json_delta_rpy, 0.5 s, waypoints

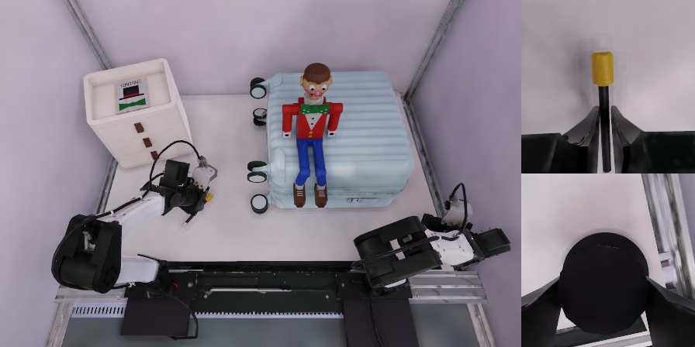R 131 -489 53, 69 -15 -71, -23 -97 -2, 72. L 250 215 38, 43 -33 -84, -60 -80 0, 9. Camera -198 -24 971, 52 4 -85, 1 -100 -4

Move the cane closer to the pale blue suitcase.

{"right": {"position": {"x": 58.9, "y": -7.1, "z": 24.3}, "rotation": {"roll": -0.9, "pitch": -0.6, "yaw": -1.3}, "grip": 0.37}, "left": {"position": {"x": -23.4, "y": -34.7, "z": 10.9}, "rotation": {"roll": 0.3, "pitch": 0.2, "yaw": 25.9}, "grip": 0.00}}
